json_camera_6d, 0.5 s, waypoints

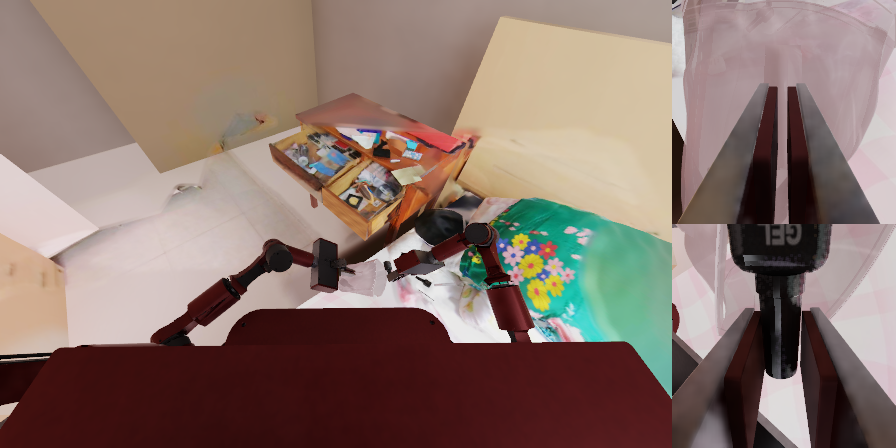R 189 177 759, -62 53 58, 75 16 65, 14. L 50 169 789, 79 34 51, 0 83 -56, 3. Base. Camera 938, 0 -63 -78
{"right": {"position": [0.189, 0.177, 0.759], "rotation": [-0.247, -0.833, 0.495, 0.746, 0.163, 0.646], "gripper": 0.014}, "left": {"position": [0.050, 0.169, 0.789], "rotation": [0.613, -0.448, -0.650, 0.004, 0.825, -0.565], "gripper": 0.003}, "base": [0.000, 0.000, 0.000]}

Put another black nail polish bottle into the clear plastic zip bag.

{"right": {"position": [0.171, 0.189, 0.778], "rotation": [0.056, -0.813, 0.580, 0.695, 0.449, 0.562], "gripper": 0.000}, "left": {"position": [0.050, 0.169, 0.788], "rotation": [0.612, -0.449, -0.651, 0.005, 0.825, -0.565], "gripper": 0.000}, "base": [0.000, 0.000, 0.000]}
